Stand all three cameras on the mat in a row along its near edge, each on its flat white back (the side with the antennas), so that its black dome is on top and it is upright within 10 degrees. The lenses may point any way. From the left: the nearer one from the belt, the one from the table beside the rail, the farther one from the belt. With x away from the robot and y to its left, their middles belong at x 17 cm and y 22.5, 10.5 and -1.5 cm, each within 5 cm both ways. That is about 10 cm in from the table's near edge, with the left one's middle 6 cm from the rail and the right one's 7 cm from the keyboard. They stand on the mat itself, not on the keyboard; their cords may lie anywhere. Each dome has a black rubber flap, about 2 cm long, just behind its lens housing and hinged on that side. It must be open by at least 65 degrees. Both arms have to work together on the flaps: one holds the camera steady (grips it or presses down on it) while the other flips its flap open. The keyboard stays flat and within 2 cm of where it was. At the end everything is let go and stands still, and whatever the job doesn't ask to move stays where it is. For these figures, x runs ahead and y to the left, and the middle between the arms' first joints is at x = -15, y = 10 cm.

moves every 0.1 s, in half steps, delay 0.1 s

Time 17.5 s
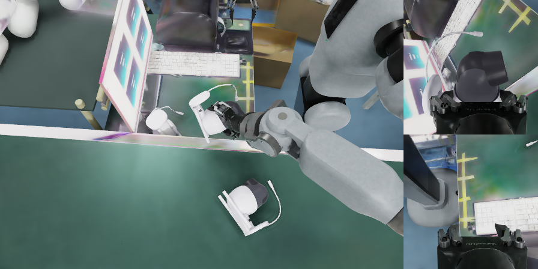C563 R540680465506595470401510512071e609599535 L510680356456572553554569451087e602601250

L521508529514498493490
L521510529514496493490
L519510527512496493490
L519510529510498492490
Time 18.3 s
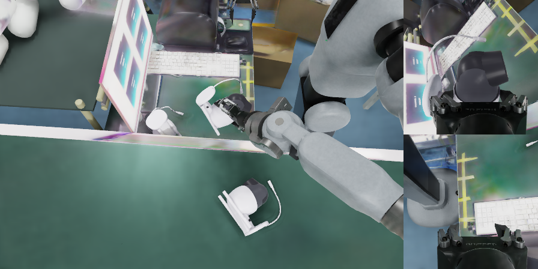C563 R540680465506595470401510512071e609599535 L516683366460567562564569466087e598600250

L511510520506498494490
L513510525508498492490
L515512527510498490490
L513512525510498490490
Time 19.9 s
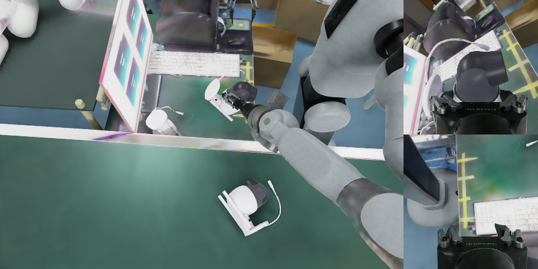C563 R540680465506595470401510512071e609599535 L525692384470561574580558485087e576598256

L511510528508498490490
L511510526506498490490e455492520
L511508528506500492490e453490522
L505506520506500494490
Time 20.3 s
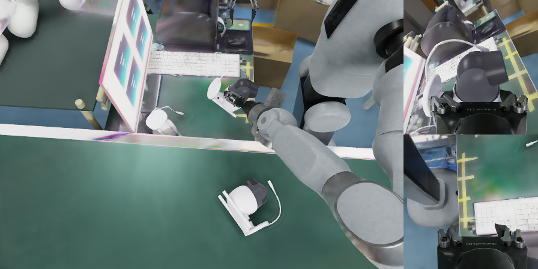C563 R540680465506595470401510512071e609599535 L528694389473559576584553489087e568598259

L505508518506498492490
L507512522506498490490
L509510528506500492490e455496528
L509510528506498492490e453492530
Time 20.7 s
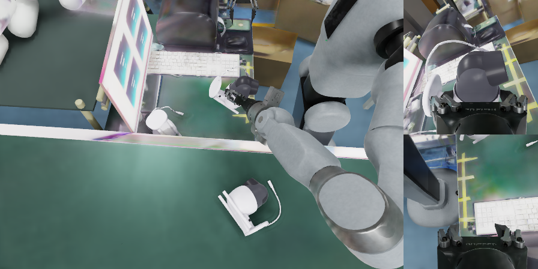C563 R540680465506595470401510512071e609599535 L529696393476557578587548492087e562598262

L509510526506498490490
L509510526506500490490
L505508520504500492490
L505506522504498492490e463494528
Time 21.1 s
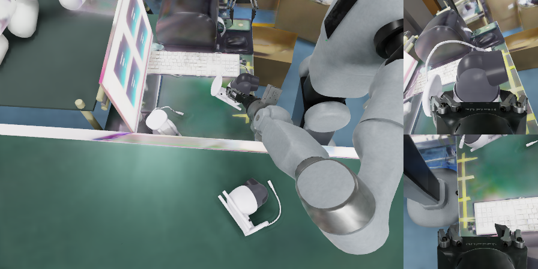C563 R540680465506595470401510512071e609599535 L531698398479556580590542494087e554598267

L507508526506498492490e456492536
L511510526506500492490
L507512524506498490490
L507512526506498490490
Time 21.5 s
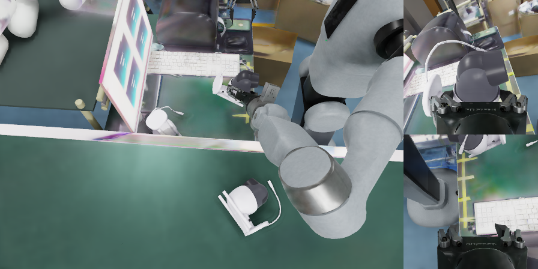C563 R540680465506595470401510512071e609599535 L533700403481554582593537497087e547598273

L507508528506500490490e460496540
L505508524504500492490e458488542
L503508522502500492490
L505510522504498490490
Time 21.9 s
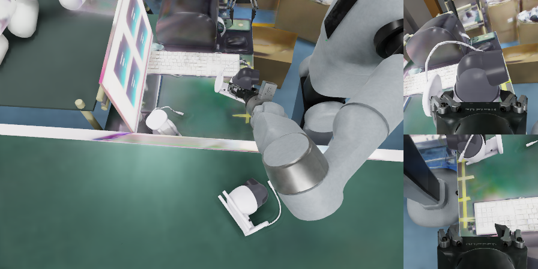C563 R540680465506595470401510512071e609599535 L535702408484553583595530499087e541599279

L509508528506498490490
L509510528504498490490e464500545
L505508528504500490490e460492552
L505510526504500492490
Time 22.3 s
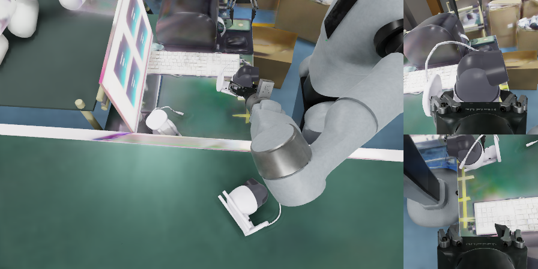C563 R540680465506595470401510512071e609599535 L537704413487551585597523501087e536601285

L503512522504498492490
L507510524504498490490e474504541
L507508526504500490490e470496549
L505510526504500492490
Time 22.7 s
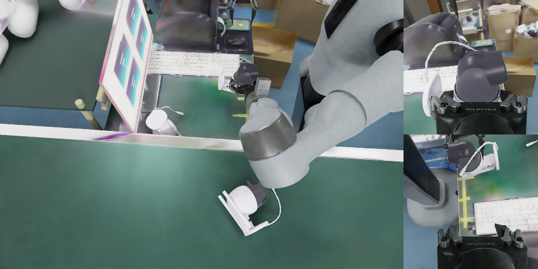C563 R540680465506595470401510512071e609599535 L539706418490550586599516502087e531601293

L503512526504498492490
L507510526504498490490e478504543
L507506526504500490490e476496551
L503508522502500494490
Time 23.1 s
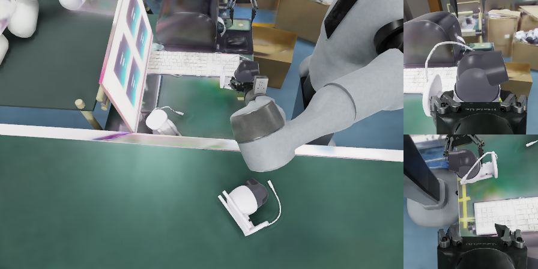C563 R540680465506595470401510512071e609599535 L540709423493548587600509503087e527603300

L499508516502500496490
L503508516502500496490
L501510514502500496490e482496545
L503512514502500496490e482492551
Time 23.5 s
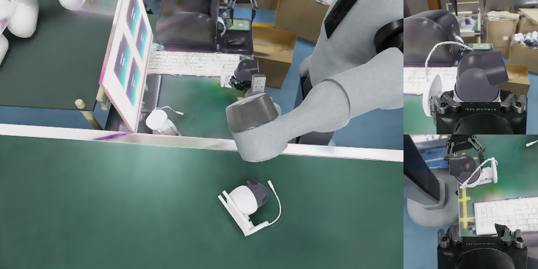C563 R540680465506595470401510512071e609599535 L541711427495548588600505503087e525604305

L500512510502500498490
L496512506
L500510506502498496490
L500506510e491498530
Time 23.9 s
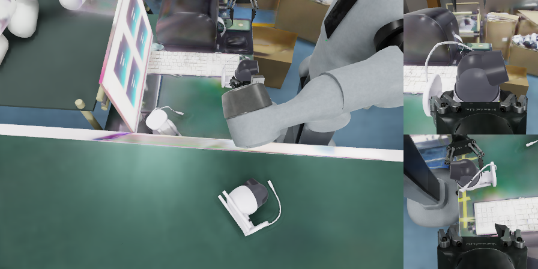C563 R540680465506595470401510512071e609599535 L541713428495547588600503504087e523604311

L502506510e491494534
L500506508
L496508504500500498490
L500508506
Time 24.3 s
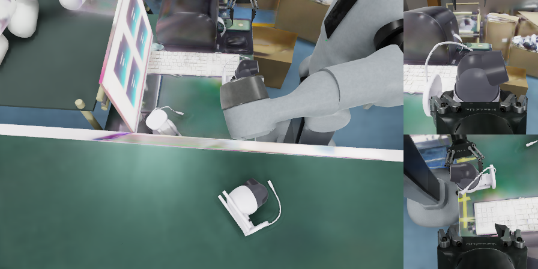C563 R540680465506595470401510512071e609599535 L542715430496547588600502504087e522604315

L500506508
L502504510502500498490
L500504510
L500506508502500496490
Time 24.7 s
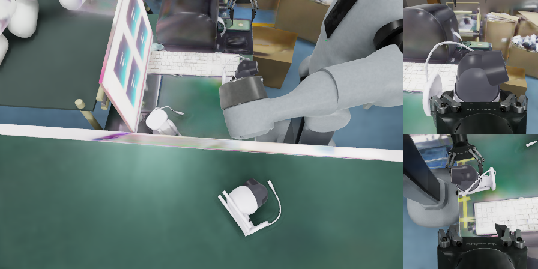C563 R540680465506595470401510512071e609599535 L542716431497547588600500504087e522606316

L502506508
L500504508
L500500506
L498500504
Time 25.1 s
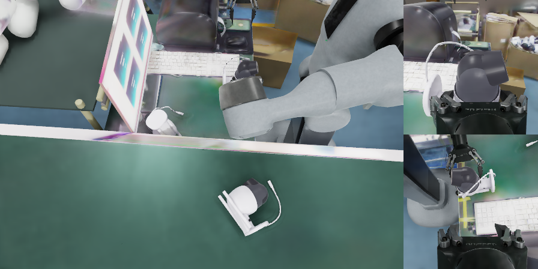C563 R540680465506595470401510512071e609599535 L543718432498547588600499503087e521607317

L498498504
L498498504
L498498502
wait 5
L500504500
L500508500
L500510500
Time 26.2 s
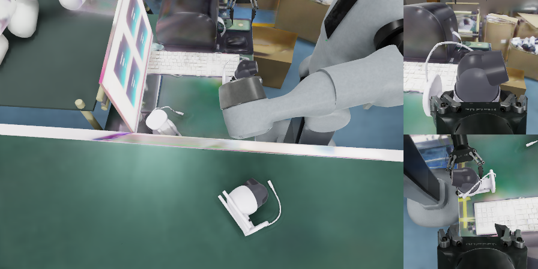C563 R540680465506595470401510512071e609599535 L542718432497546589600499504087e521608318

L500510500
L500508500
L500508500
L500510500
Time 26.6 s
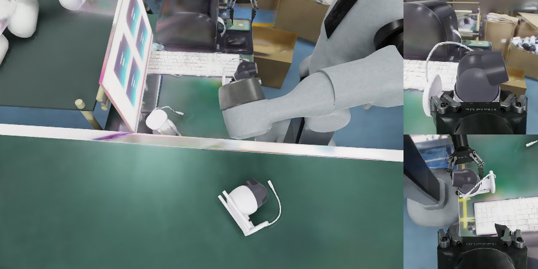C563 R540680465506595470401510512071e609599535 L542720432497546589600499504087e521609318

L502510500
L500510500
L500508500
L500510500
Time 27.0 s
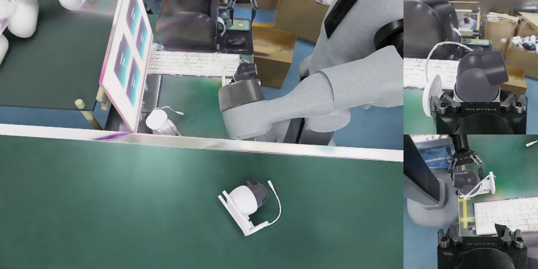C563 R540680465506595470401510512071e609599535 L542722432497546589600499504087e522611319

L502510500
L502510500
L502510498
L502510498
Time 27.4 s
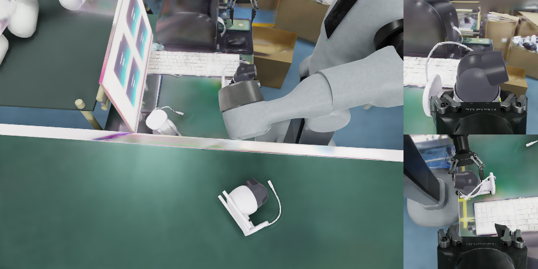C563 R540680465506595470401510512071e609599535 L542723432497546589600499504087e522612319

L502510498
L504510500
L504512500
L504512498
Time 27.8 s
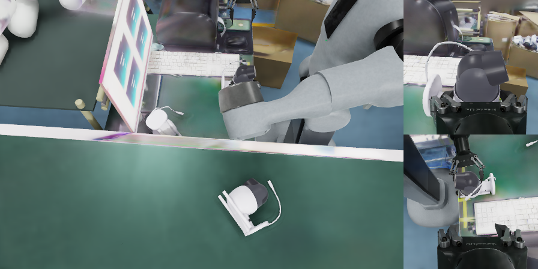C563 R540680465506595470401510512071e609599535 L542725432497546589600499504087e522613319

L504508498
L500500500
hold
hold
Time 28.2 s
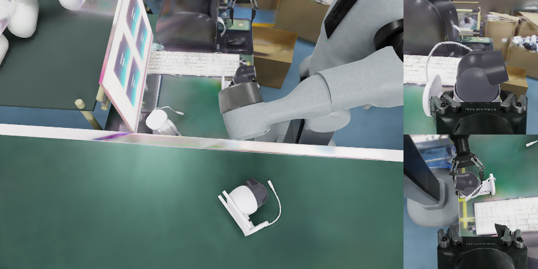C563 R540680465506595470401510512071e609599535 L542725432497545589600499504087e522614320

hold
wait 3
R505510472506500500500
R510518444512498499500
R521522427512492497500
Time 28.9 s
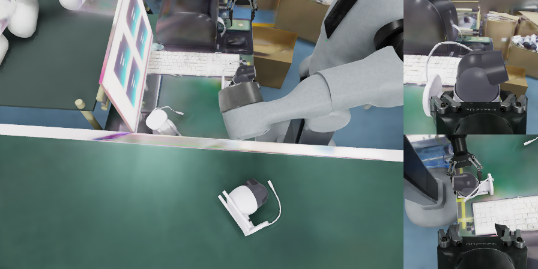C563 R539681462506596473401510514071e605596534 L542725432497546589600499504087e522614320

R512512456510494498500
R512514464514496499500e410348452
R514518455518496499500
R518522447518492499500
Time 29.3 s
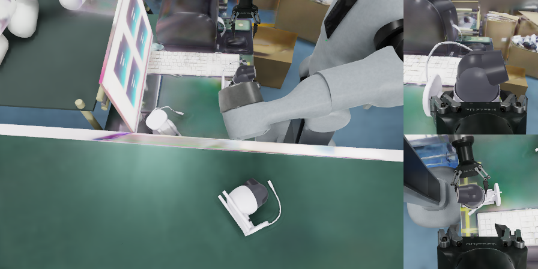C563 R541685449508597478401510512071e588577528 L542725432497546589600499504087e522614320

R516516465512492499500
R516518463510494498500e425442429
R516524447512496499500e406440404
R518526443514492497500
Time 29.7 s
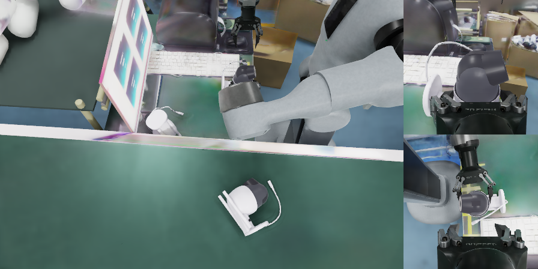C563 R543688440508599486401510510071e570561513 L542725432497546589600499504087e522614320

R516518461508494496500
R509526476504496498500e454482442
R505532486e460482444
R506534494
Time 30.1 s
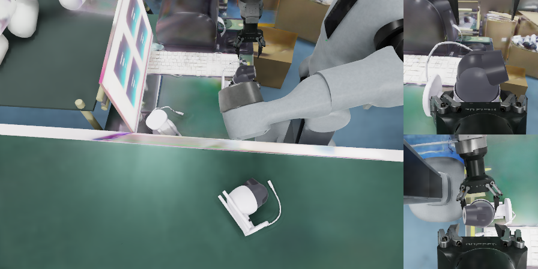C563 R546693432510599491401511508071e557556499 L542725432497546589600499504087e522614320

R506526496504500500500
R506522494e476486455
R504516494e478474445
R500514502
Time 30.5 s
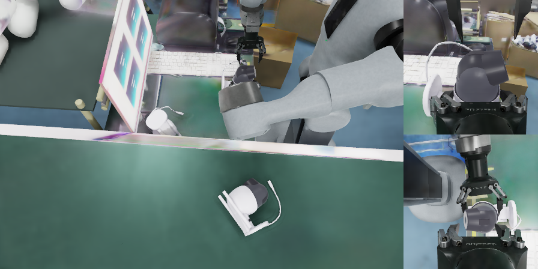C563 R547698430510599492401511507071e551555491 L542725432497546589600499504087e522614320

R498512500
R502514496e486482453
R502514496e485476439
R498508506
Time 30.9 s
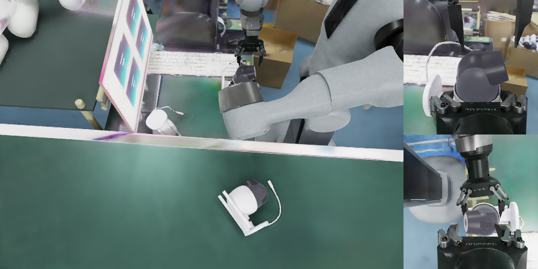C563 R547700429511599492401511507071e548552484 L542725432497546589600499504087e522614320

R498504504
Re499496488
Re498496490
hold
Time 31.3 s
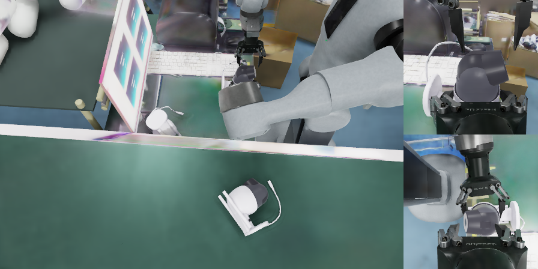C563 R547701429510599493401511507071e547550479 L542725432497546589600499504087e522614320

hold
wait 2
R498504500504494500500
R500510498508488498500
R502510496506492498500
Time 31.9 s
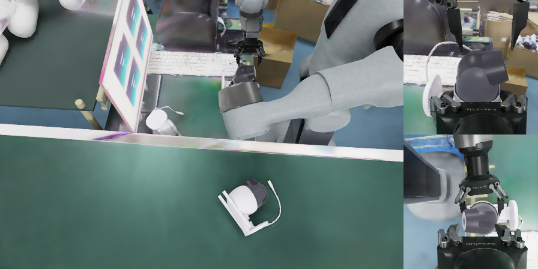C563 R547702430510599495401510505071e547550477 L542725432497546589600499504087e522614320

R504510496e489502476
R504508500e493500484
R504508502
R502508500
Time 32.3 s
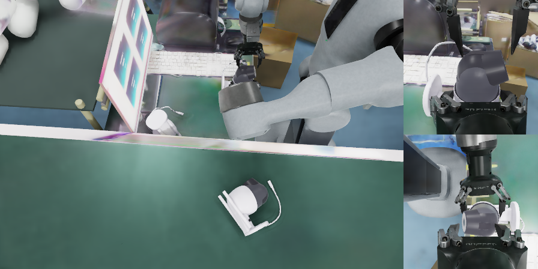C563 R547703429510599497401511503071e545550473 L542725432497546589600499504087e522614320

R504510498
R504510500
R504510500
R508510500
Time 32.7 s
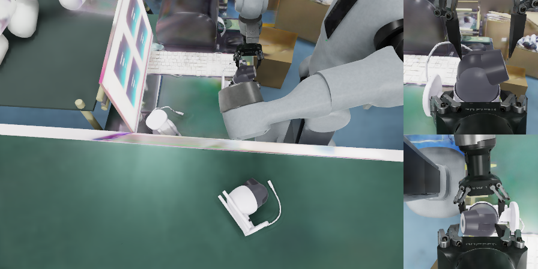C563 R546704429510599497401510503071e544551473 L542725432497546589600499504087e522614320

R500500500500500500500
R500500500
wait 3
R514498499
R524496497500498496500
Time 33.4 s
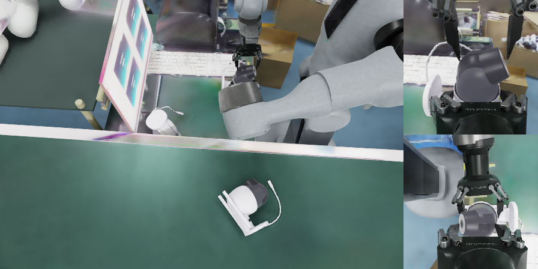C563 R546705429509600497401510504071e544552473 L542725432497546589600499504087e522614320

R524500497
R524500499
R528498499
R532496499
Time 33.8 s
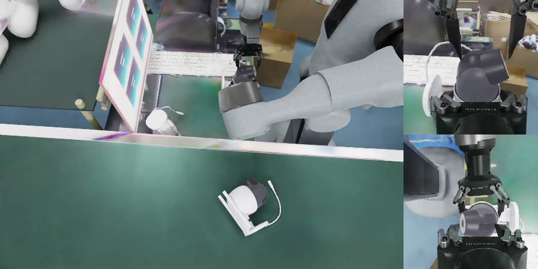C563 R546704429509600498400509503071e544551473 L542725432497546589600499504087e522614320

R534496497
R536496498
R538496500
R540496500
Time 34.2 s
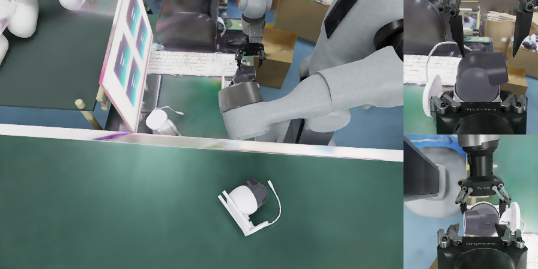C563 R548703429508600498400508503072e545550473 L542725432497546589600499504087e522614320

R540498500
R536498500500500494500
R532498501500500494500
R530498501500498494500
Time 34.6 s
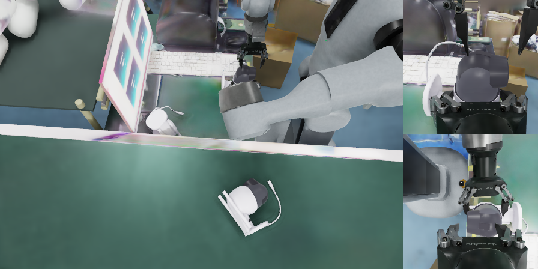C563 R550703429508600497400508503072e545549473 L542725432497546589600499504087e522614320

R526498501500500494500
R524498501500500494500
R520496501
R500500500500500500500
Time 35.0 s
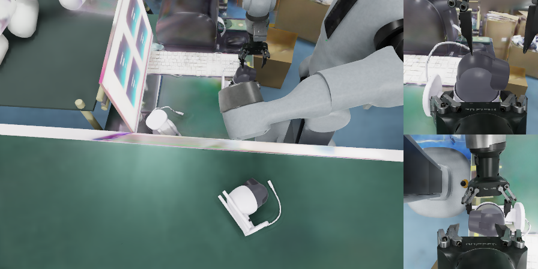C563 R551702429509600497400509503072e546549473 L542725432497546589600499504087e522614320

R500500500
hold
R504500500
hold
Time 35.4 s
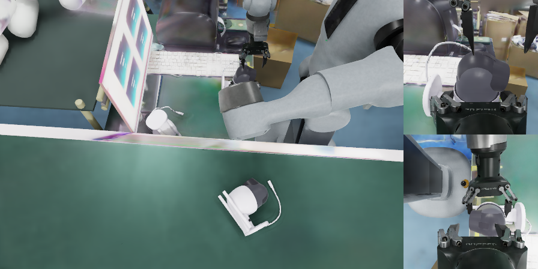C563 R551702429509600497400509503071e546549473 L542725432497546589600499504087e522614320

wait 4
R510500500500500496500
R516502501500500494500
R516502501
R518500501
R520500501
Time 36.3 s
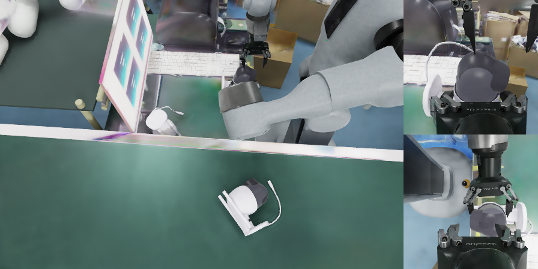C563 R552702429510600497401510503071e546549473 L542725432497546589600499504087e522614320

R524500501
R524500501
R526498501
R524496501
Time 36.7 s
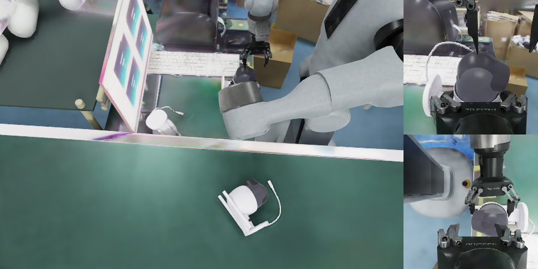C563 R553702429510600497401510503071e546549474 L542725432497546589600499504087e522614320

R520492501
R518492501e506488492
R520492501e506488490
R522494501
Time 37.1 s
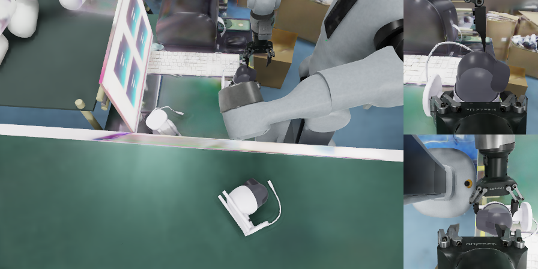C563 R556700429510599497401510503071e547547473 L542725432497546589600499504087e522614320

R524494501
R528496501
R532500499
R538502500
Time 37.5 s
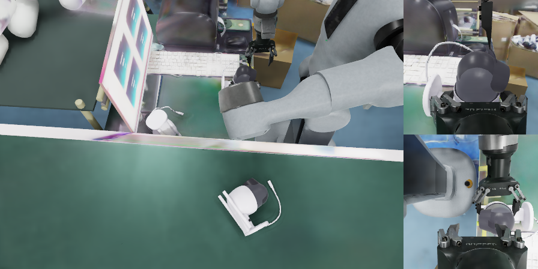C563 R557699429509600497400509503071e548546473 L542725432497546589600499504087e522614320

R542502500
R538474508500498492500
R529446513500498492500
R493432534
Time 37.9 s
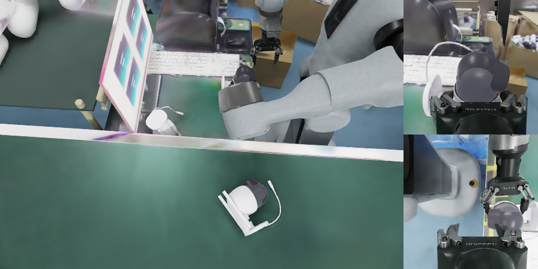C563 R563696429512599498401512502072e551544474 L542725432497546589600499504087e522614320

R470438549
R478464535e556460512
R490492512e520480493
R498502504
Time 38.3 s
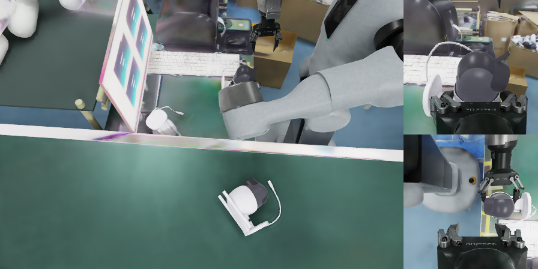C563 R560687436511599497401511502071e563534479 L542725432497546589600499504087e522614320

R500502502
R500500500
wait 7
R488498497498496502500 L500500500502500500516
R476498497494492502500 L500500500502500500516
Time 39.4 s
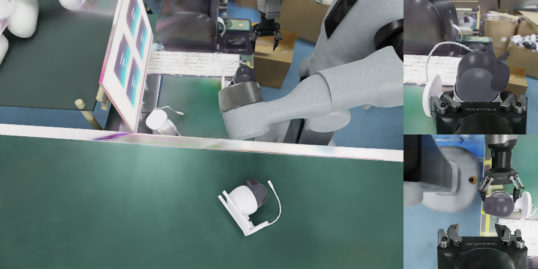C563 R560687436511599497401511501071e563534478 L542725432497546589600499504087e522614320

R478498499496494502500 L500502500500500500514
R476498499496494504500 L498502500500500500505
R472496495494490504500
R476496497496496504500
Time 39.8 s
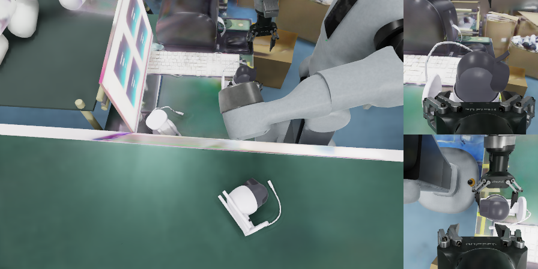C563 R556687435510599495401510495071e564534479 L542725432497546589600499504102e522614320

R484498499498498502500 L502494490
R490498500 L503486480
R488498499498498502500 L501482472
R488500499 L503482474
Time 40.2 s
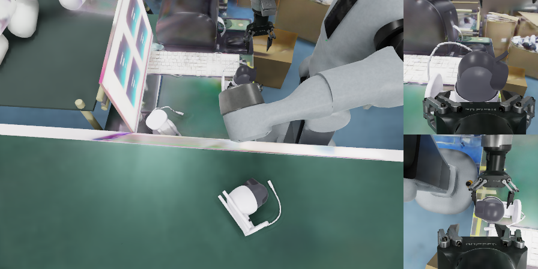C563 R553686435510599493401509492071e564534479 L542724430497545589600499504102e522613318

R490500500498498502500 L503482474
R488498499498496502500 L505482476
R490498500 L503482476
R490498500498498500500 L505482476
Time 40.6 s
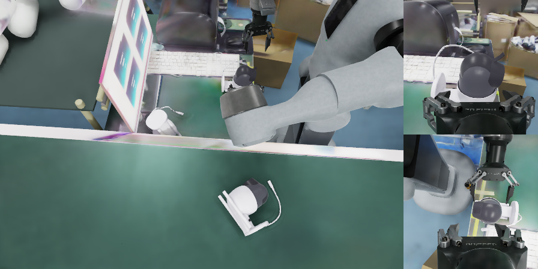C563 R552686435509599492401508490071e564534480 L542721425497545589600499504102e523609313

R490500500496498502500e501506516 L495484476498498500500
R488500499e501508518 L489484480496498500500
R490500500498498500500 L483486481496498498500
R490498500498496500500 L483486481496496498500
